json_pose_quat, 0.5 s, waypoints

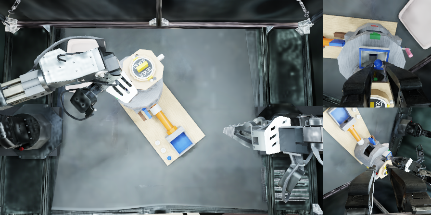R 3 -164 352, 1 68 -73, -18 72 67, 18. L 140 114 223, 1 0 -100, 69 72 1, 14. Camera 7 6 846, 10 -2 -99, 0 -100 2
{"right": {"position": [0.003, -0.164, 0.352], "rotation": [0.036, -0.082, 0.926, 0.367], "gripper": 0.018}, "left": {"position": [0.140, 0.114, 0.223], "rotation": [0.006, 0.372, 0.928, 0.002], "gripper": 0.014}}

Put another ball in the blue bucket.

{"left": {"position": [0.135, 0.111, 0.216], "rotation": [0.004, 0.377, 0.926, 0.000], "gripper": 0.000}}
